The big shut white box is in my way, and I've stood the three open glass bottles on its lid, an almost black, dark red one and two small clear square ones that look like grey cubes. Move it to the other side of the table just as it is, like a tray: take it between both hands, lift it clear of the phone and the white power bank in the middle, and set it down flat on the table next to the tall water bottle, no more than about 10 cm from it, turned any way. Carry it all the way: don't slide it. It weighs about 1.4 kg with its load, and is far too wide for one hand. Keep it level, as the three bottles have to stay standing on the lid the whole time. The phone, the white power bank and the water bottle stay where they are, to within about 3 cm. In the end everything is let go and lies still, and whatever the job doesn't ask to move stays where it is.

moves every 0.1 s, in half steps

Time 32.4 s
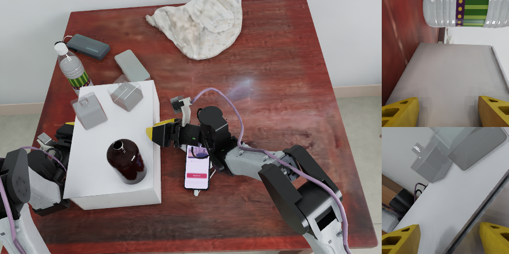C558 R462677359404508526523572565055 L404694371524511596499401512054

R557562562487534483500 L502594470469496492500
R570564573484540481500 L502594470469496492500
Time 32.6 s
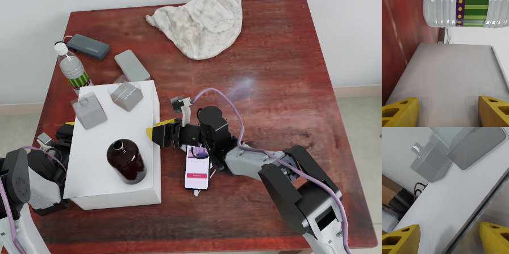C558 R462677359404509526524573564055 L404694371524511596499401512054

R583562586484546481500 L501594468469496492500
R587550579487542483500 L502582472471498492500
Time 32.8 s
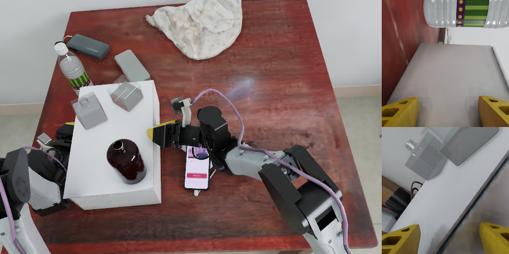C558 R462679359404511526525574563055 L404694371524511596499401512054

R590540571489536487500 L504572478477498494500
R599530562491536487500 L496566480477500494500
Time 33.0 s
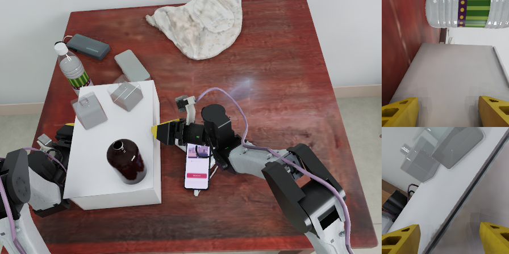C558 R466679362405512529528574561055 L404695371523512597499401513055

R603522556491538487500 L490564479477500494500
R608508543493538489500 L474558474479496494500
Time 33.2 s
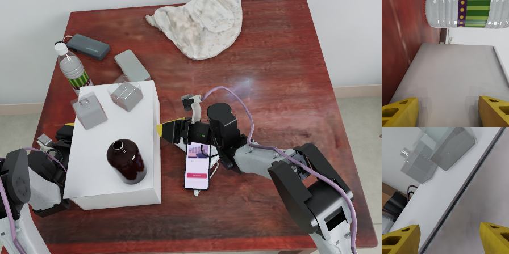C558 R470678362406513530530575559055 L404695371523512597499401512055

R611494537495538490500 L458552471479492494500
R607478529499536492509 L449538464481488493500
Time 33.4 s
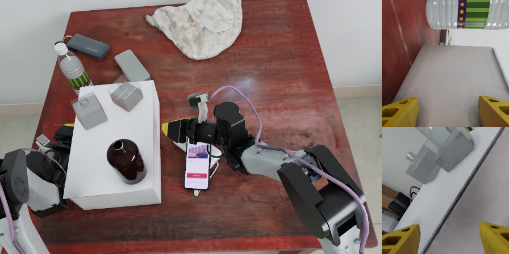C558 R475674360406513532531575559056 L402695370522512597499401512055

R598466526502536494509 L442524459486484495500
R585474529502534494506 L453516460486486495500
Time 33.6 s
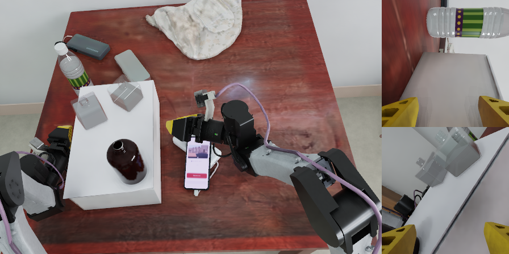C558 R478667358407511534530574560063 L398693368519511598499401512055

R578464526504532496519 L456492455492486497512
R576456524506532498519 L458472449496486498512
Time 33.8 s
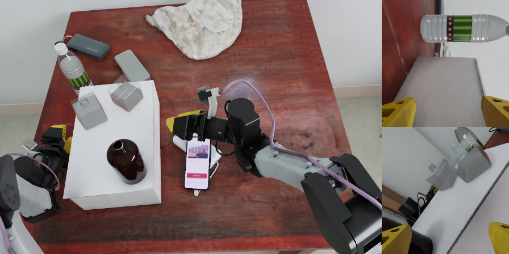C558 R480660356406508534529572563076 L396688365516509598500400509063

R574456526506532498523 L461450443500486500523
R569456531508532499514 L464436447504486504517
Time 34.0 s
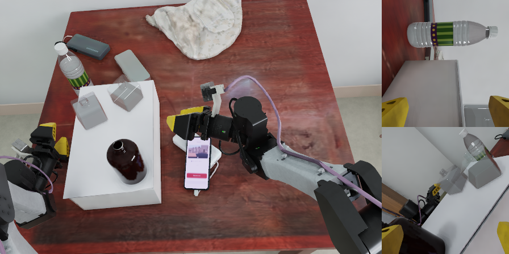C558 R482652354406503535527570566090 L393679362513503599503400503078

R560490541502532496508 L475464460500490500521
R556528550493532493500 L482500473494492497512
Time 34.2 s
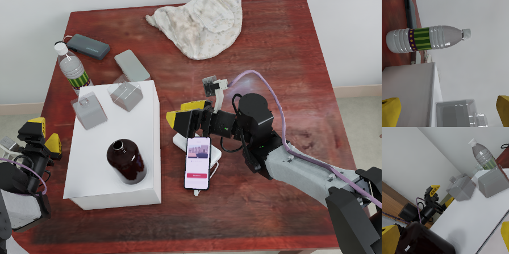C558 R482646352406500535525568569094 L392670359511497599507400496090

R553554556489532491500 L484534481485494491507
R553558558489532491500 L485544483483494489500
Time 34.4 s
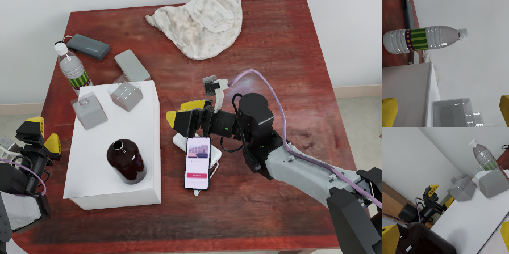C558 R482646352406500534525568569094 L392669359511496599507400495093

R553560558489532489500 L483536485485494491500
R551558558489532491500 L481532486485494491500
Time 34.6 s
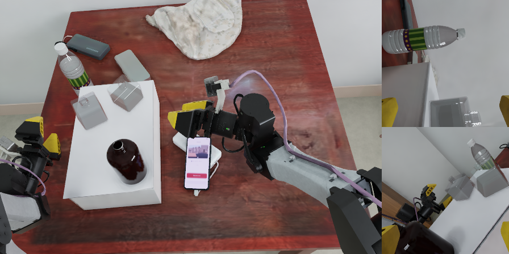C558 R484647353407501536527568568094 L393668358511495599508400494093

R544550553489530491500 L481532486485494491500
R529538542491526493500 L481536486485494491500
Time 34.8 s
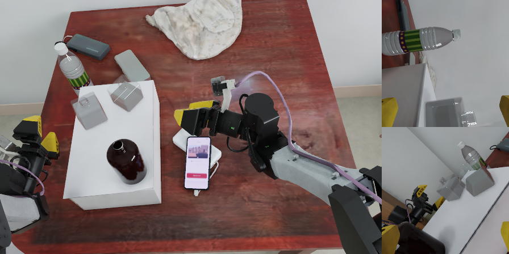C558 R487650356408503540531569565094 L392666358511494599509401493093

R517528531496520494500 L483544487483494489500
R510520523498514496500 L483552489481494490500
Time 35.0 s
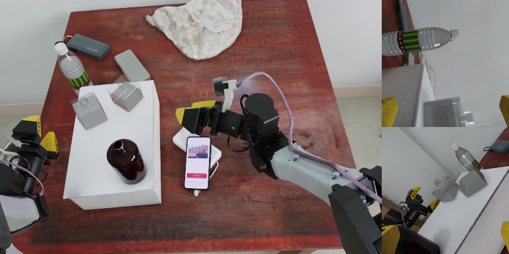C558 R488651357410505544535569563094 L392666358511493599509401492093

R505516518498510498500 L481552490481494490500
R503512512498506498500 L481550491481494490500
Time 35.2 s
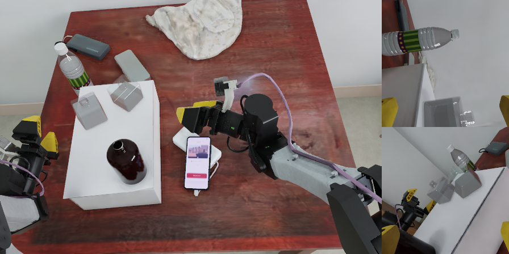C558 R489653359411506546537569562094 L392666357511493599509401493093

R502504506 L481550491481494490500
L481550491481494490500
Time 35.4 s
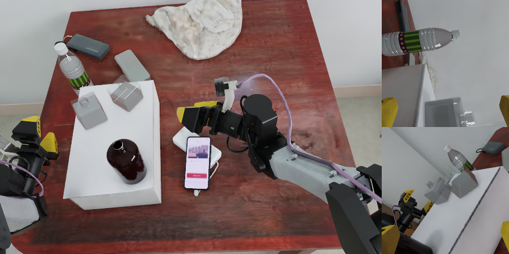C558 R489653359412507547538569561094 L392666357510495599508401494093

R500496500 L485548493483496489500
R500496498 L492540497485498491500
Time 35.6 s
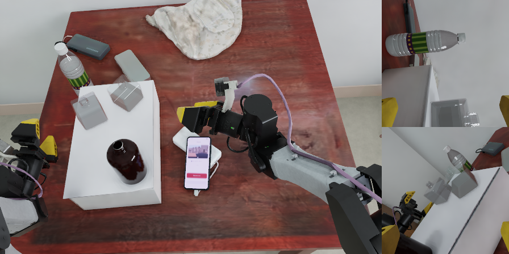C558 R489653359412507547538569561094 L390669356508498600507400497093

R500494498 L496528498490498495500
R498494498 L498522500494500497500
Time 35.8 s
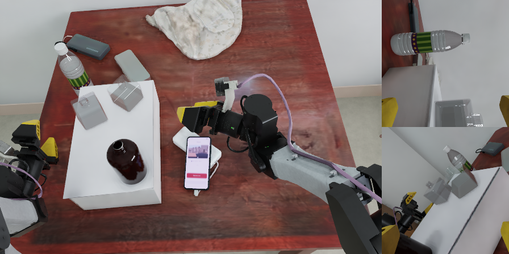C558 R489653359412507547538569561094 L390670356508500600505400499093

R498496498 L498514500
R498496498 L498508500
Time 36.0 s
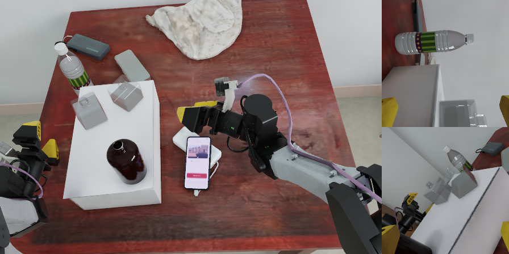C558 R489653359412507547538569561094 L390672356508501600504400501093

R498496498
R498496498
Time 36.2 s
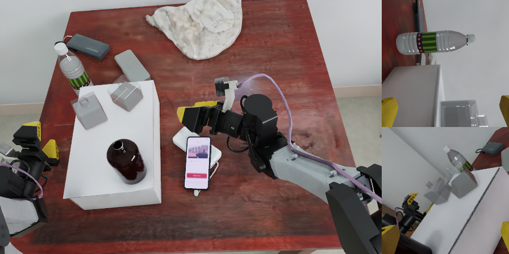C558 R489653359412507547538569561094 L390672356508502600504400501093

R498496498 L502496502
R500496500 L502496502
R500496500 L502496500
R500496498 L502496500
R500496500 L502494500
R498496498 L502496500
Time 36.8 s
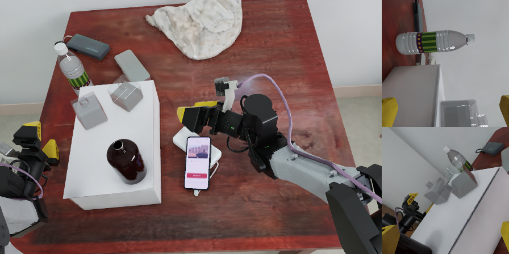C558 R489653359412507547538569561094 L390672356508501600504400501093

R500496500
R500496500
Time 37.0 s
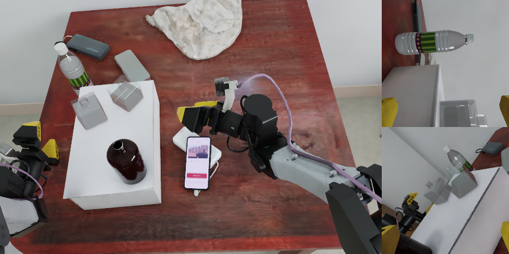C558 R489653359412507547538569561094 L390672356508501600505400500093

R500496500
R500496500
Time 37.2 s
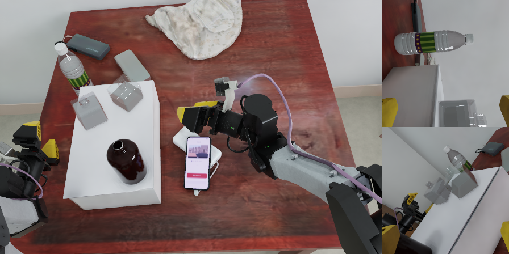C558 R489653359412507547538569561094 L390672356508501600505400500093

R500496500
hold
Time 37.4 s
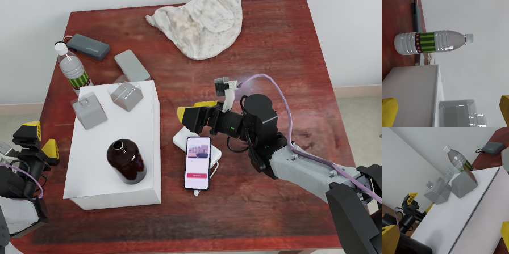C558 R489653359412507547538569561094 L390672356508501600505400500093

R500496500
hold
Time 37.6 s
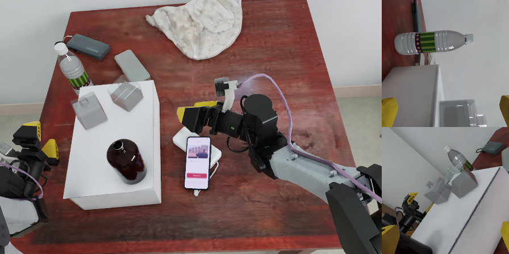C558 R489653359412507547538570561094 L390672356508501600505400500093

hold
hold
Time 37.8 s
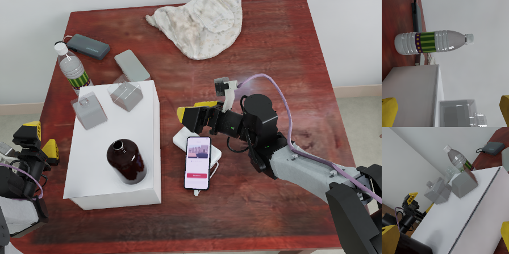C558 R489653359412507547538570561094 L390672356508501600505400500093

hold
hold
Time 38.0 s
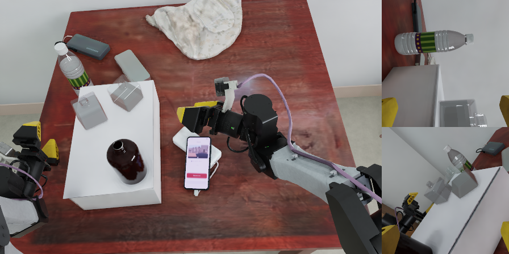C558 R489653359412507547538570561094 L390672356508501600505400500093

hold
hold
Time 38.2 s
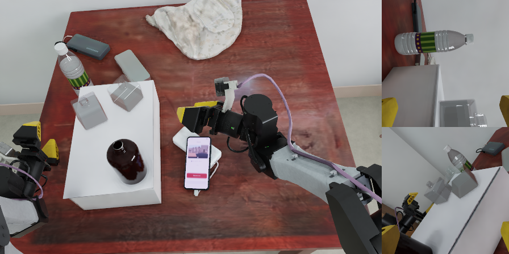C558 R489653359412507547538570561094 L390672356508501600505400500093

done
